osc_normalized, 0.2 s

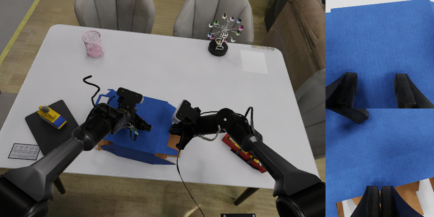R 327 -42 138, 20 61 -77, 91 -40 -8, 0. L 357 98 142, 47 -23 -85, -38 -92 3, 39. Camera 6 47 814, 51 -6 -86, 3 -100 9

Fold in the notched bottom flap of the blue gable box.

[0.010, 0.029, -0.104, 0.000, -0.005, 0.001, 1.00, 0.000, 0.000, 0.000, 0.004, -0.004, 0.000, 0.10]
